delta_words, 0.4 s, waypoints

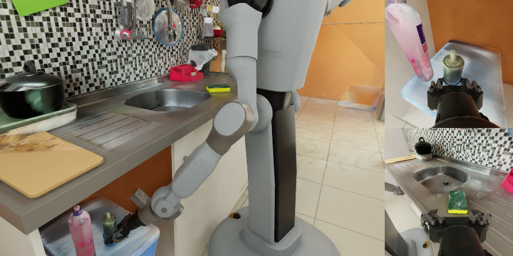R 223 238 1330, -80 57 -19, -23 0 97, 101. L -304 710 710, -75 64 14, 19 0 98, 56. Camera 304, 0 37 93, 100 0 0

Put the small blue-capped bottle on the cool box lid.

R right 1 down 6 away 7 cw 1 tipright 1 open 1 L left 3 down 10 away 3 tipaway 0 close 41
